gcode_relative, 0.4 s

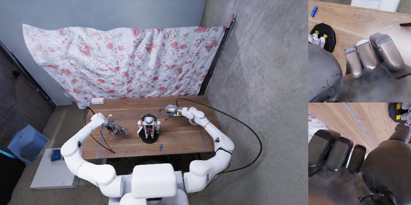R 609 -130 235, 6 34 -94, -90 -39 -20, 85, tips -56 -108 237, -60 -208 243, -20 -140 138, -1 -142 133, 16 -149 128. L 469 233 169, -60 -74 -32, 11 32 -94, 91, tips -98 112 211, -102 221 215, -43 152 124, -25 150 119, -8 162 111. Camera -118 13 1284, 65 -4 -76, -6 -100 1

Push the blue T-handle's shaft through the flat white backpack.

T1 G91 G1 X0.0 Y0.0 Z0.0 A0.0 B0.0 C0.0 S85.9
T2 G91 G1 X11.2 Y39.3 Z-21.4 A9.4 B-4.8 C4.2 S93.2
